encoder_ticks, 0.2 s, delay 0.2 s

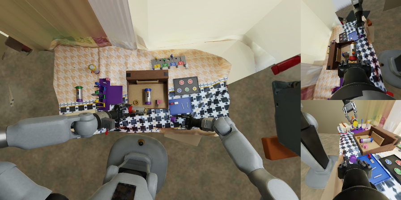R joints 5 29 -86 84 46 19 -45, 381 -189 35, -1 78 -63, 100 0 -2, 38. L joints -39 -30 107 -127 -53 26 0, 393 76 149, 36 -49 -79, -93 -12 -35, 46. Camera 364 -40 1082, 10 2 -99, 18 -98 0
2109,2375,1065,3000,2573,2262,1533,38,1608,1703,3262,602,1444,2343,2049,46

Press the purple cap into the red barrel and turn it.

2203,2345,1093,3169,2509,2143,1581,0,1649,1785,3295,628,1517,2174,2057,0
